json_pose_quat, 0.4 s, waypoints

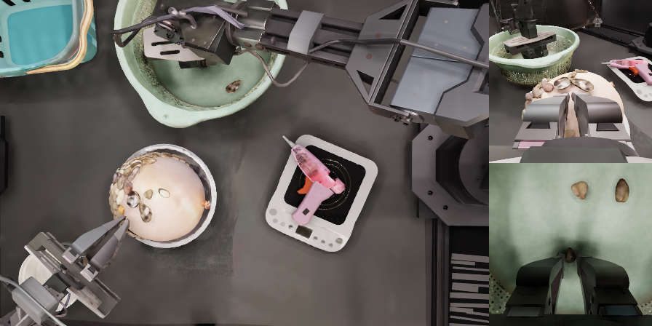R 184 -5 16, 0 3 -100, 9 -100 -3, 12. L -85 95 154, 72 -63 -27, -66 -75 -1, 2. Camera 22 -132 689, -3 8 -100, 0 -100 -8
{"right": {"position": [0.184, -0.005, 0.016], "rotation": [0.014, -0.999, -0.044, 0.002], "gripper": 0.012}, "left": {"position": [-0.085, 0.095, 0.154], "rotation": [0.211, 0.746, -0.284, 0.564], "gripper": 0.002}}

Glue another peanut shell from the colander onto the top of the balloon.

{"right": {"position": [0.180, -0.008, 0.058], "rotation": [0.009, -0.999, -0.045, 0.004], "gripper": 0.006}, "left": {"position": [-0.085, 0.094, 0.154], "rotation": [0.212, 0.746, -0.281, 0.565], "gripper": 0.003}}
